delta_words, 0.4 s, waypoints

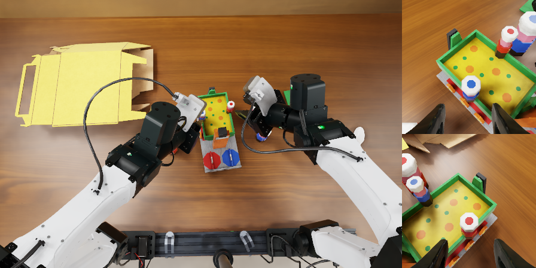R 113 635 279, -63 61 47, 60 0 80, 40. L -17 637 247, 46 63 63, 81 1 -59, 39. Camera 791, 0 95 31, 100 0 0

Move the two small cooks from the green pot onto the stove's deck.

R left 27 down 27 away 19 tipaway 0 close 1 L right 20 down 26 away 26 tipaway 1 tipright 1 close 1
